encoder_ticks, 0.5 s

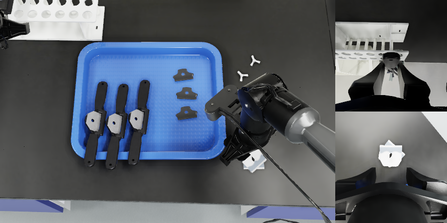R joints 33 98 -60 1 67 -10, 224 -167 47, -9 -8 -99, -67 74 0, 55. L joints 10 101 -70 -15 24 19, 466 361 137, 73 -1 -69, 0 100 -2, 23. Camera -3 0 846, 35 0 -94, 1 -100 0
2420,3162,1367,2054,2805,1934,55,2158,3200,1254,1876,2326,2269,23

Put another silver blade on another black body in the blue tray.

2421,3163,1368,2051,2810,1940,55,2160,3201,1254,1874,2321,2278,0
